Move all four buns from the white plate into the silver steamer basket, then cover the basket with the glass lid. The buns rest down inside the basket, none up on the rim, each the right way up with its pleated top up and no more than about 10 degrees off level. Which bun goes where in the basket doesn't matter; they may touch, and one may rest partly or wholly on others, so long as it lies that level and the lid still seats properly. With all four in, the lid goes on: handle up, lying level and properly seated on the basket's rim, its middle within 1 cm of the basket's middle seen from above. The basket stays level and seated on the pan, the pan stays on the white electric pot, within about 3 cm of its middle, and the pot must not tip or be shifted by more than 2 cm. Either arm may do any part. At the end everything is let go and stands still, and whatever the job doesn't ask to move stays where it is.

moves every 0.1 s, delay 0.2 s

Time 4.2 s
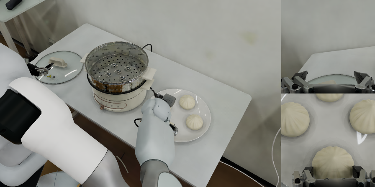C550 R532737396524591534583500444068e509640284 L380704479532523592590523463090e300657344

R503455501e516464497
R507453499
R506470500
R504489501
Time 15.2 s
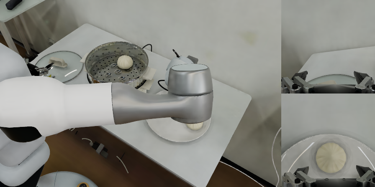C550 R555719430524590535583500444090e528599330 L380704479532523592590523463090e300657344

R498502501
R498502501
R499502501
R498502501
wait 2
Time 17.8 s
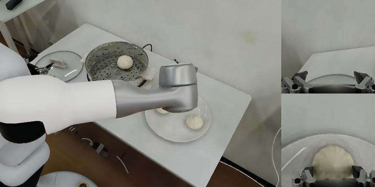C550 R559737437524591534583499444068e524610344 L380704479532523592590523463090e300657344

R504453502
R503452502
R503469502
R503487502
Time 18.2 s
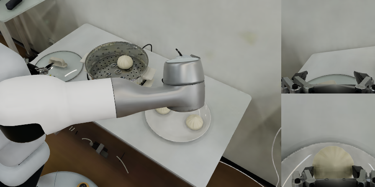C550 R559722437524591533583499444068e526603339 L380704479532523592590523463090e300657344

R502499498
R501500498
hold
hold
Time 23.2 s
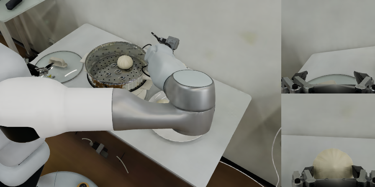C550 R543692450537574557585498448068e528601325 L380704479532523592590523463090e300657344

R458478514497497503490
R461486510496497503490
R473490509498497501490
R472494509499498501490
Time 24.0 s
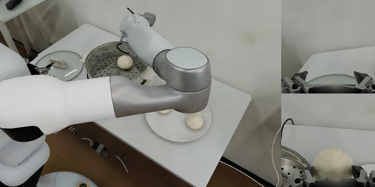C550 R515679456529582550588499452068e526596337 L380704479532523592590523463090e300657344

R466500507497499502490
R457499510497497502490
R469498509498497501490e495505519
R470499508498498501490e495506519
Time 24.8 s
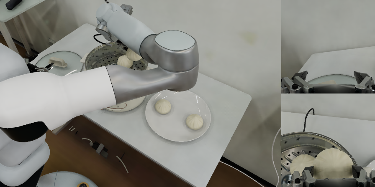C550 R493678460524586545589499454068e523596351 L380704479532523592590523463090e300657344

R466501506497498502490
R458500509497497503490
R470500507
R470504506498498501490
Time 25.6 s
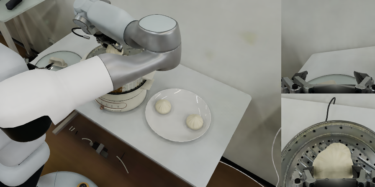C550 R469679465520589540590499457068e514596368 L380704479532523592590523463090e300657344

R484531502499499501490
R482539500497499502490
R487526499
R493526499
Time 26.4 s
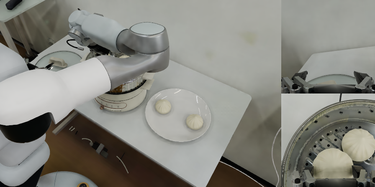C550 R461697467517591539591500458068e509606375 L380704479532523592590523463090e300657344

R496516499500499500523e498514500
R496507498500499500523e499509499
R496503498500500501518
R498502498499500501505
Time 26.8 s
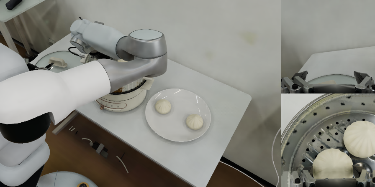C550 R460704467518591539591500459079e508611376 L380704479532523592590523463090e300657344

R499502498
R499502499
R499501499
R499490499
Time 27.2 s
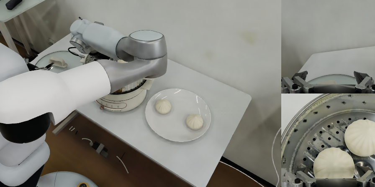C550 R460705467517591538591500459090e508611376 L380704479532523592590523463090e300657344

R499479500
R501463502
R501454502
R501449503
R501449504
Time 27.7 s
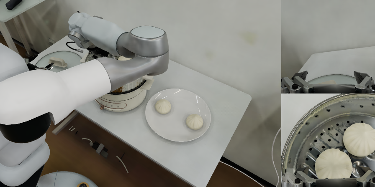C550 R459696466516591537591500459090e509607375 L380704479532523592590523463090e300657344

R502469503
R502487503
hold
hold
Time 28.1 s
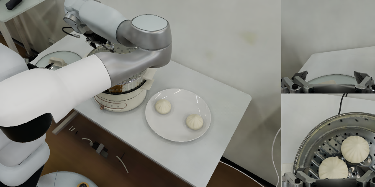C550 R460681467516591538591501459090e511600373 L380704479532523592590523463090e300657344

hold
R512499492500501499500
R524500484
R533500480
R534500479500502499500
R534500478
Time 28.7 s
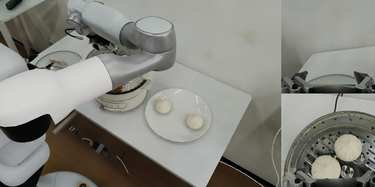C550 R465681463517591538591500459090e513600370 L380704479532523592590523463090e300657344

R521500487
R523499487500502500500
R526499483
R534500479500502499500
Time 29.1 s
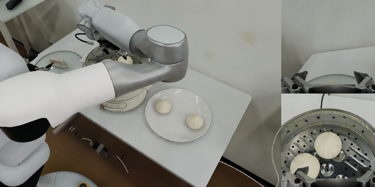C550 R476681455518591537590499457090e520599358 L380704479532523592590523463090e300657344

R522500487
R521500487
R525499483500501500500
R534500478e509494468
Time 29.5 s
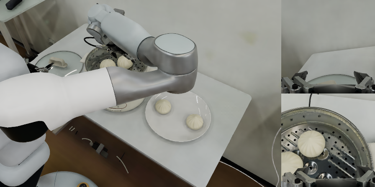C550 R485681450520591537590499456090e523598350 L380704479532523592590523463090e300657344

R522499487
R523499486500502499500
R526499483
R533500479500502499500
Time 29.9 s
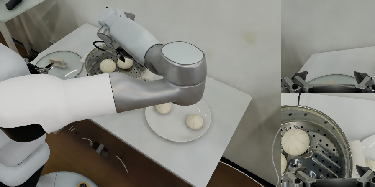C550 R494681443520591536589498455090e526597340 L380704479532523592590523463090e300657344

R522500487
R521501486
R525501483500501500500
R533502478499503499500e501496470
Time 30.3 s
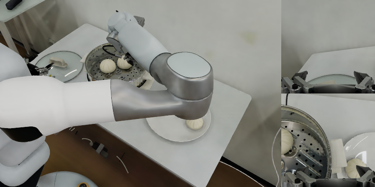C550 R504681437521591536589497454090e527597330 L380704479532523592590523463090e300657344

R521501486
R521503487
R525507484500501500500
R532511478500503499500
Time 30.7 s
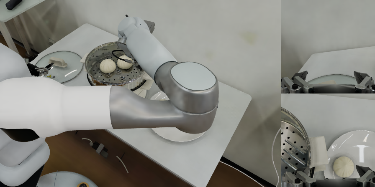C550 R513682431523591535588496452090e528596322 L380704479532523592590523463090e300657344

R520509485
R518512485e499496487
R521517485499501500500e498496486
R530519480499503499500
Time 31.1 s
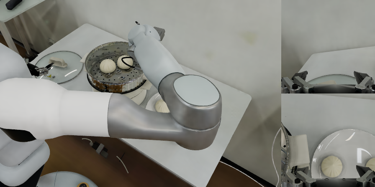C550 R522685425524591535587496451090e528597314 L380704479532523592590523463090e300657344

R518511488
R516516486
R519521486499501500500
R524528480498503500500e499501491
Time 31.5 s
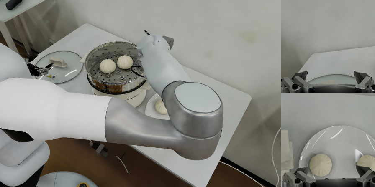C550 R530691420525590534586495449090e527597309 L380704479532523592590523463090e300657344

R514518487e499496496
R516515488
R521518489501501499500
R525525482499503499500
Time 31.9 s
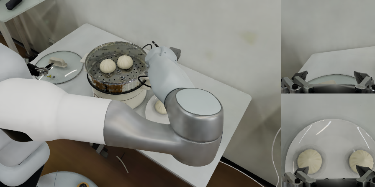C550 R537699415526591533585495448090e527598306 L380704479532523592590523463090e300657344

R514518486
R514517488
R519521487500501499500
R523526482e500500499
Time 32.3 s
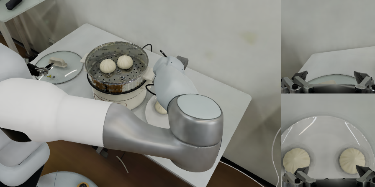C550 R544706411527591532584494447090e526599304 L380704479532523592590523463090e300657344

R514518487e500497501
R513512491499501500500
R512510495
R511512493500501499500
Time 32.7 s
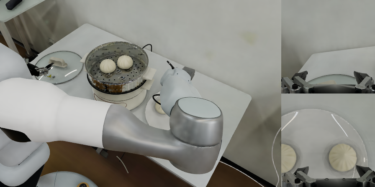C550 R551713405528591531583493445090e526599304 L380704479532523592590523463090e300657344

R508512493
R506509494
R506507496
R505507496e501496505
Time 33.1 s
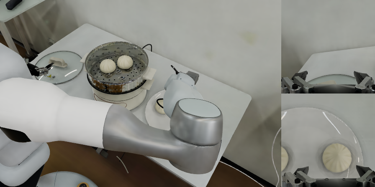C550 R555717403529591531583493445090e526600304 L380704479532523592590523463090e300657344

R504507496e501495505
R504504498500501499500
R505503500
R502503499
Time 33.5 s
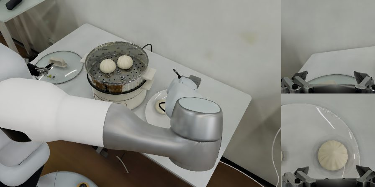C550 R557720401529591531582492444090e526599305 L380704479532523592590523463090e300657344

R500502499
hold
hold
R503511505
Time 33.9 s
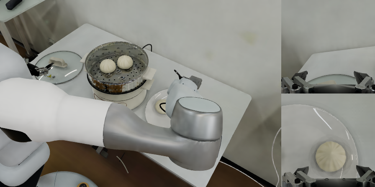C550 R558720401530590531582492443090e527599306 L380704479532523592590523463090e300657344

R507521509
R510530511
R510534512
R507530510
R506527508
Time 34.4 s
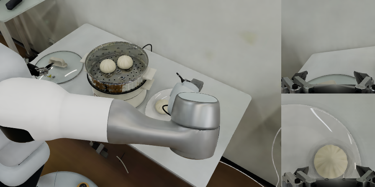C550 R562728405530590531582492443090e527602312 L380704479532523592590523463090e300657344

R506525508
R503516505499500500470
R499507502499499501470
R499501502500499501478
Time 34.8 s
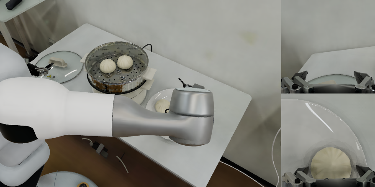C550 R565738408530590531582492443086e528606321 L380704479532523592590523463090e300657344

R500500500500500500492
R500500500500500500493
R500500500500500500493
R500491500
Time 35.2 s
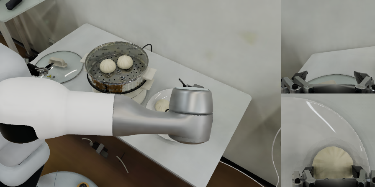C550 R565739408529591531582492444068e528607322 L380704479532523592590523463090e300657344

R500481500
R502467501
R503458502
R504453503
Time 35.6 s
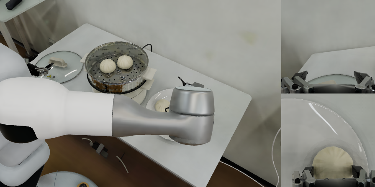C550 R564733407529591530583492444068e528604319 L380704479532523592590523463090e300657344

R504452503e498487476
R503469502e498494484
R503487502
R502498499
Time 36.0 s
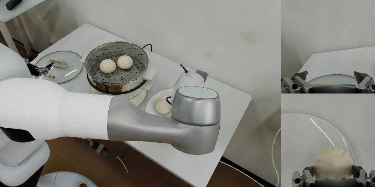C550 R565718408529591531583492444068e528599312 L380704479532523592590523463090e300657344

R502498500
R501498500
R501498500
hold
hold
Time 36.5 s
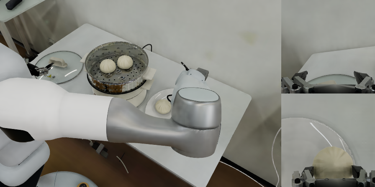C550 R565717408529591531582493444068e527599311 L380704479532523592590523463090e300657344

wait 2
R491491506
R481482512500499500490
R468470521501497501490
R463465524501497501490
R461461527502497501490
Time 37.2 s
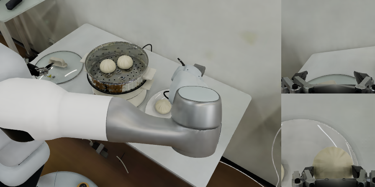C550 R558711411529591530583492445068e527597311 L380704479532523592590523463090e300657344

R460462528502497501490
R460462528502497501490
R459462528501496501490e500481516
R458463528501496501490e499480520
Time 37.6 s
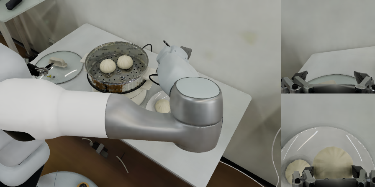C550 R545698419527591532584494446068e527593312 L380704479532523592590523463090e300657344

R458464529501496500490
R462474526501496501490
R466481524501496501490
R469486521
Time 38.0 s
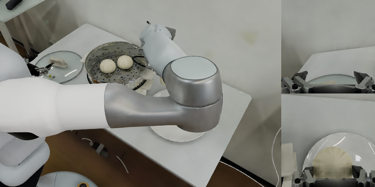C550 R529685428524591533586496449068e527587319 L380704479532523592590523463090e300657344

R478491514
R477494514501497500490
R472495517501497501490e496490521
R465494521501497501490e495489527
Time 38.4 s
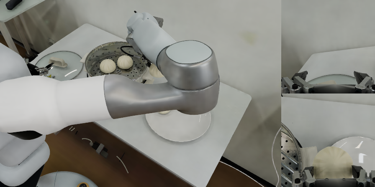C550 R519680435523591535587496452068e526584327 L380704479532523592590523463090e300657344

R477496514
R476498514500497501490
R472499517
R466499521500497501490
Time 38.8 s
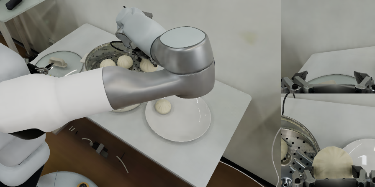C550 R509678441521591536589498454068e525581334 L380704479532523592590523463090e300657344

R476501513
R477506513
R473511515501499501490
R465514518500497501490e496517527
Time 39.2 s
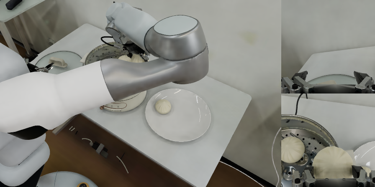C550 R500677447519591537590499456068e523581342 L380704479532523592590523463090e300657344

R474524513500497501490e498525522
R481534508
R487541503
R491526501
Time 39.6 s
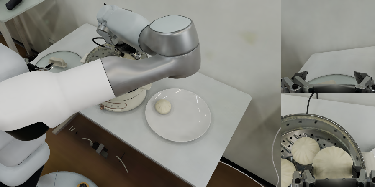C550 R490685453518590539591500458068e522587351 L380704479532523592590523463090e300657344

R494527499e500521506
R497532501e500526504
R497534497
R496527498
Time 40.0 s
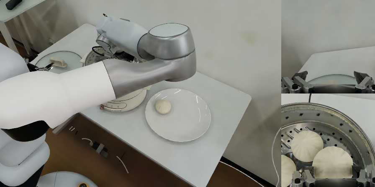C550 R488694454518590539591500459068e521593354 L380704479532523592590523463090e300657344

R497522499
R497515499499499501524
R497507499499499501524
R498502500500500500518
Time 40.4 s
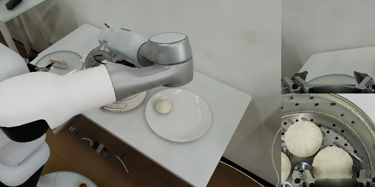C550 R488704454517591539591500458070e521599356 L380704479532523592590523463090e300657344

R498502500500500500505
R498502499
R498502499
R499501500
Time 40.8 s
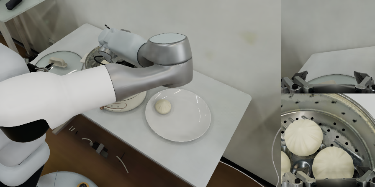C550 R488705454517591538591500459090e521599356 L380704479532523592590523463090e300657344

R499490500
R500478500
R502461502
R503453502e504488487
R503448503e504489487
R502449503
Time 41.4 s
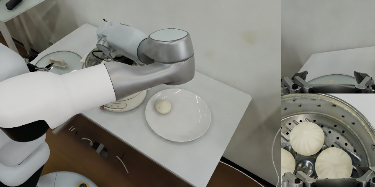C550 R487696453517591537591500459090e521595354 L380704479532523592590523463090e300657344

R503467503
R503486503
R501498499
hold
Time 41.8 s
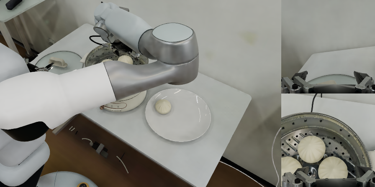C550 R487681454517591538591500459090e523591350 L380704479532523592590523463090e300657344

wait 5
R511500492500498500500
R521500485500495500500
R531501479500494500500
R533501477500494501500
R532501477500495501500
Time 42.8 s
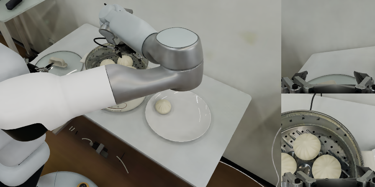C550 R492680450515591539594500465090e524591344 L380704479532523592590523463090e300657344

R532500477500496501500
R532500476500495501500
R532501477501495500500e500483466
R532503476501495500500e496467473
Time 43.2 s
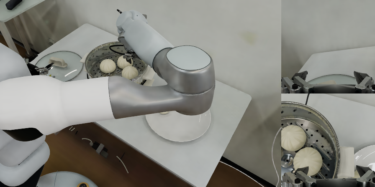C550 R503681442509591540597501474090e527591329 L380704479532523592590523463090e300657344

R534503476500494499500
R535501478500495499500
R531511480500495500500e496485485
R528519481500495500500e498493489
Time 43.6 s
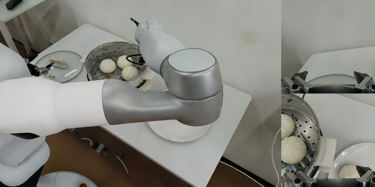C550 R514682433504591542599503484090e526583318 L380704479532523592590523463090e300657344

R525522481499495500500
R518527486499496500500
R513534490499497500500
R508538490499497501500e501500514
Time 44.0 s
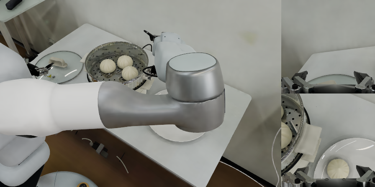C550 R525690426501590543600502493090e525581314 L380704479532523592590523463090e300657344

R506538492499497501500e501499518
R505538492498497499500
R503535494498497499500
R500525494
